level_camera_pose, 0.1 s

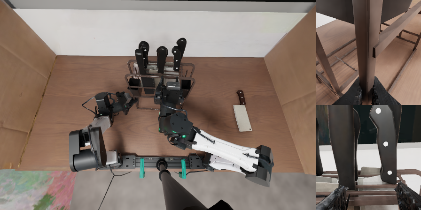R 50 460 292, 5 -12 99, 100 -2 -6, 46. L -118 754 342, 81 26 52, 54 0 -84, 11. Camera 895, 1 93 38, 100 -1 0
R512615323505488599600498494046 L471689336581526552554500416011

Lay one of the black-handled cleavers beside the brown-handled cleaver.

R509611322506486599600500493046 L471689335582526551554499416000
